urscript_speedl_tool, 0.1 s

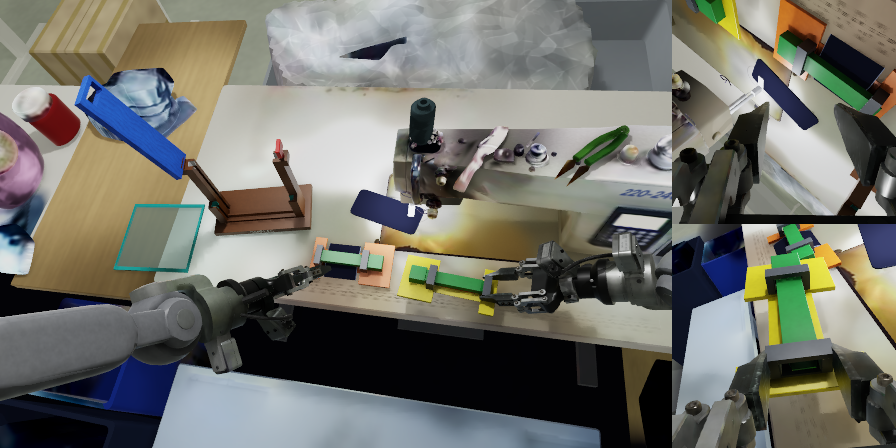R 141 797 257, -85 50 16, 29 20 94, 42. L -156 745 285, 57 67 47, -77 64 2, 44. Camera 870, -15 88 45, 99 16 0

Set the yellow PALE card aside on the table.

speedl(in_tool([-0.064, 0.014, -0.081, 0.11, 0.09, -0.57]), a=5) # right
rq_move(255) # right
speedl(in_tool([0.003, 0.005, 0.000, -0.03, 0.01, 1.29]), a=5) # left
rq_move(124) # left
